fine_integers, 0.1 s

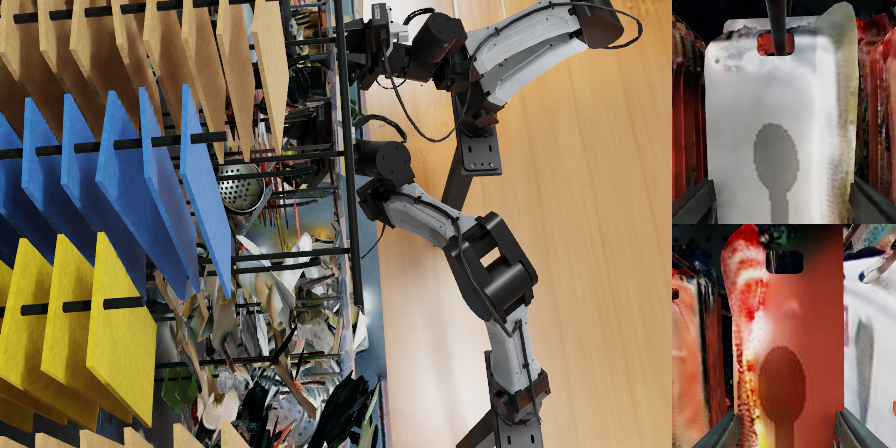R 304 -251 772, 93 0 37, 0 -100 -1, 43. L 399 -72 783, 93 0 37, 0 -100 0, 61. Camera 327 534 1895, -2 -39 -92, -100 6 0
30449,-25074,77152,-17578,77,-26014,4311,39896,-7182,78315,17588,-57,26018,6135

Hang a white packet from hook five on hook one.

30455,-25073,77164,-17584,76,-26028,0,40016,-7275,77955,17682,-168,25959,6164
